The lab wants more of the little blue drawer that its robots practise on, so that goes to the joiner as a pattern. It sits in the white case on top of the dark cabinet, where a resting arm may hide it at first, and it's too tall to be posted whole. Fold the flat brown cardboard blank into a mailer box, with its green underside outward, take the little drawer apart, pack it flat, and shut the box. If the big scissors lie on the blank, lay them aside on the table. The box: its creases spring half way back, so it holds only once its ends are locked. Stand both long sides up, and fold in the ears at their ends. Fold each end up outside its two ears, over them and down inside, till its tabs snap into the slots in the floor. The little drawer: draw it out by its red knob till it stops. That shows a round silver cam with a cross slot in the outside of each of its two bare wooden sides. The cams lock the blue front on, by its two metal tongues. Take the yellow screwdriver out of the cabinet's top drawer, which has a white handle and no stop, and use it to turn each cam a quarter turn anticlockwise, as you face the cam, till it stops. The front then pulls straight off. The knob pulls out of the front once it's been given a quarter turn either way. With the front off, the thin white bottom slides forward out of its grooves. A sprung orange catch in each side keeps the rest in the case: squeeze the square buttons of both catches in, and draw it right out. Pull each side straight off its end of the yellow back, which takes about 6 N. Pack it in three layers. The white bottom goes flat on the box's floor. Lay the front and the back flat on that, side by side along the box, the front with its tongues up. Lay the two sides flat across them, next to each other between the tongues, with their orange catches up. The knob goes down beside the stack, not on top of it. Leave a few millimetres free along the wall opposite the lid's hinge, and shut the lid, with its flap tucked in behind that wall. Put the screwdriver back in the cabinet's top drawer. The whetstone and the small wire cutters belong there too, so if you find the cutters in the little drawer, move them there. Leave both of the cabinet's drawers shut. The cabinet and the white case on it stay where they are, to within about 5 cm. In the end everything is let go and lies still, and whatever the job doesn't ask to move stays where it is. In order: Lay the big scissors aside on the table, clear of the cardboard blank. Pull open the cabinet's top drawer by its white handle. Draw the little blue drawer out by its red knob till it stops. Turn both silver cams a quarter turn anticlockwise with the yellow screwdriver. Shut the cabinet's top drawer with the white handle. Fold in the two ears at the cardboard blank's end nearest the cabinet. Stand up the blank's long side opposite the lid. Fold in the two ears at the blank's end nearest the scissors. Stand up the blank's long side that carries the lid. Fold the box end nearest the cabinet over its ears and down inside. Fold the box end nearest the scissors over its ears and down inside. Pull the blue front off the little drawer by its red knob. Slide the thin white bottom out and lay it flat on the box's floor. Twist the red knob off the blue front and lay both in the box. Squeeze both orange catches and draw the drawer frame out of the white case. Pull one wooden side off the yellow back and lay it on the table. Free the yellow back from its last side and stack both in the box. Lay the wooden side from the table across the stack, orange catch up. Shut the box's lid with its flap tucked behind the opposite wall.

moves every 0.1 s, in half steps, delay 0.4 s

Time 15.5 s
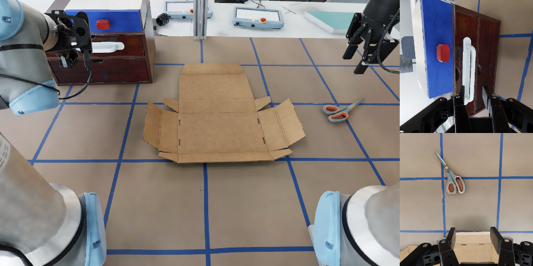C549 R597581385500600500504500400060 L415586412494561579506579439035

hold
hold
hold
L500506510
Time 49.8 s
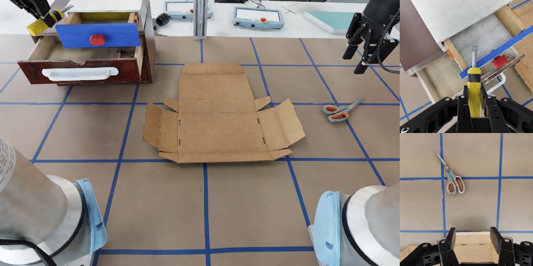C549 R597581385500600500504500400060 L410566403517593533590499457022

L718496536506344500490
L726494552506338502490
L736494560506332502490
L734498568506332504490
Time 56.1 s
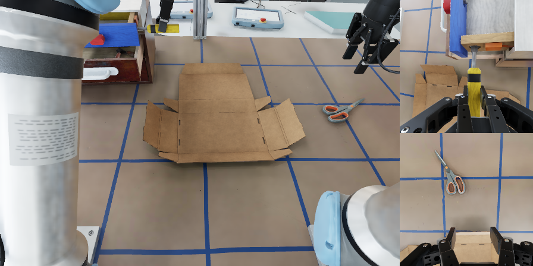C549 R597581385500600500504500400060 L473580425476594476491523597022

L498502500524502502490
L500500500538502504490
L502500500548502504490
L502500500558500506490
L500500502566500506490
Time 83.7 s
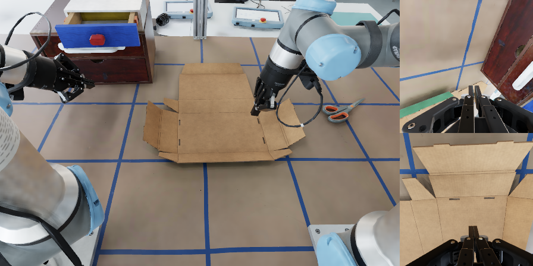C549 R541621380480598499504500400001 L428604392545570556474451583006

R498502498 L644542534456476496494
L614534526466482498494
L574524516478488498500
L544514510486494500500
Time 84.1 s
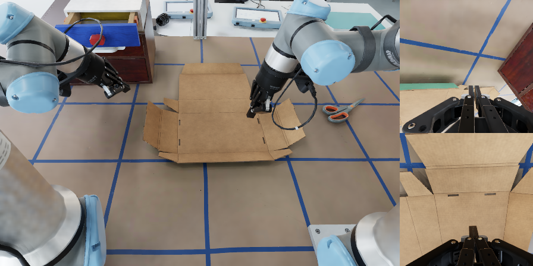C549 R539623380479598499504500400000 L450611397540582542461474588006

L524508504492496500500
L512504502
L506502502
hold
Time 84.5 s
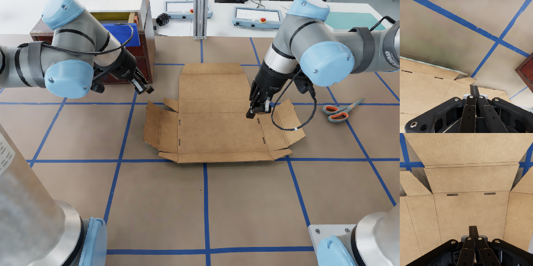C549 R539623380479598499504500400000 L465616400538587532453488588000

hold
hold
hold
hold
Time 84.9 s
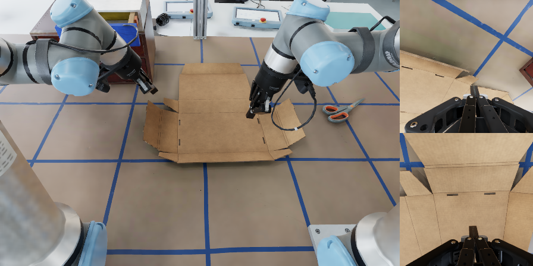C549 R539623380479598499504500400000 L467616401538588530452491587000

hold
R502514502
R502530502
R502558502
R504582498
R504580498
R502570498
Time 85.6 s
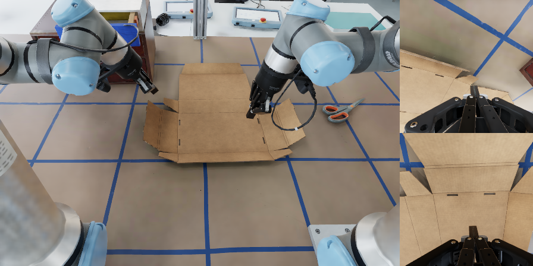C549 R539623380479598499504500400000 L467616401538588530452491587000

R502556498
R500544498
R500532498
R500522498
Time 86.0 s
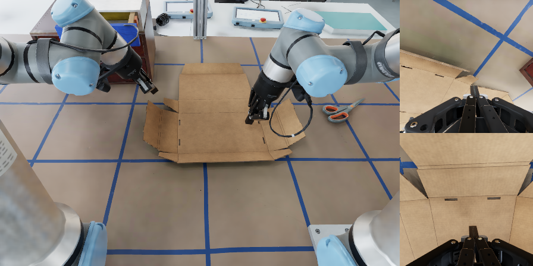C549 R539631380479598500504500400000 L467616401538588530452491587000

R500514498
R500510498
R500508498
R500506498
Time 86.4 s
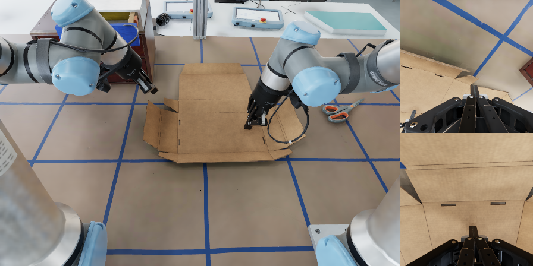C549 R539636380479598500504500400000 L467616401538588530452491587000

R500504498
hold
R500502500
hold
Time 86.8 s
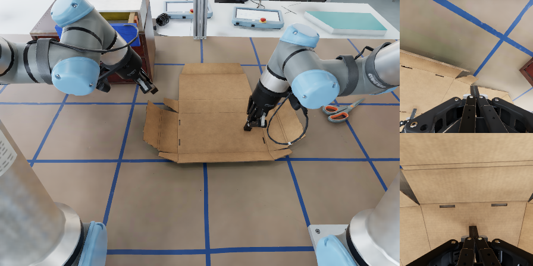C549 R539637380479598499504500400000 L467616401538588530452491587000

R500502498
R500504498
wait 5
R500504498
hold
hold
R500504498
R500504498
R500504498
R502504498
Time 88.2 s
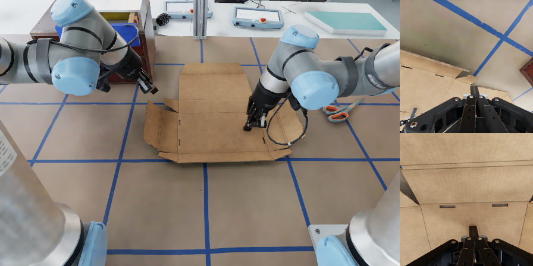C549 R539638380479598500504501400000 L467616401538588530452491587000

R502504498
R500504498 L500510508
L500522516
L500546534
L502568548
R500504498 L504578546
R500504498 L506580540
L508578526
L510576516
R502504498 L510562510
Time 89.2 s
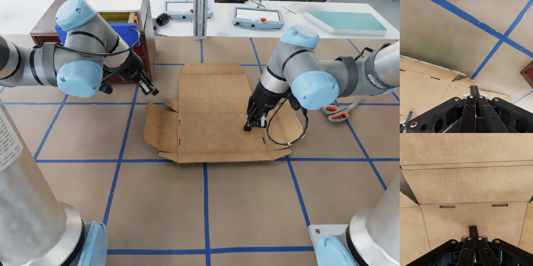C549 R539638380479598500504501400000 L467621404538588530452491587000

L512548506
L512534502
L514522502
L514506500
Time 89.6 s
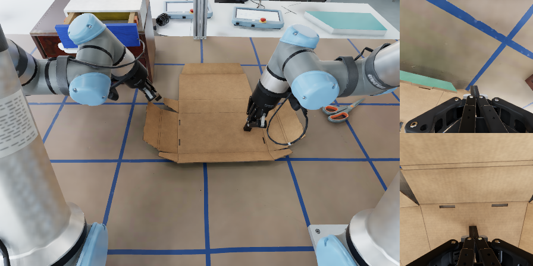C549 R539638380479598500504501400000 L468631408538588530452491587000

L514494498
L516482498
L518474496
L522464492
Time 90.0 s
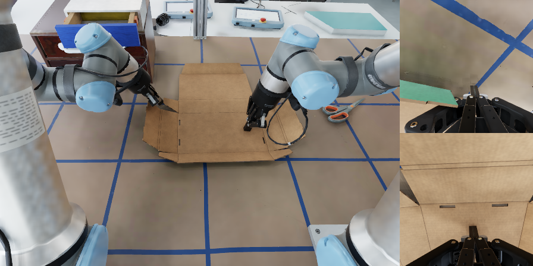C549 R539638380479598500504501400000 L470635408538588530452491587000

L524460490
R500504498 L530460490
L536462490
L540468494
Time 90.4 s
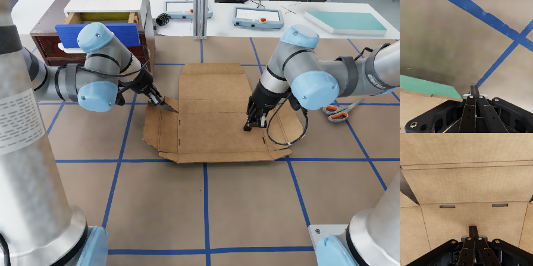C549 R539638380479598500504501400000 L471634408538588530452491587000

L542472496
R502504498 L532464498
R502504498 L522456500
R502504498 L512450484502504500500
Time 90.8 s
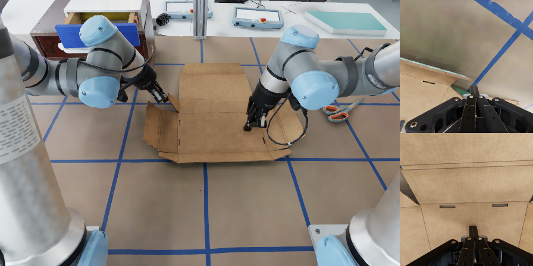C549 R539638380479598500504501400000 L475630406538588530452491587000

L504448466502508500500
R500504498 L500454418500520502500
L496462374500530502500
L494468334500540504500
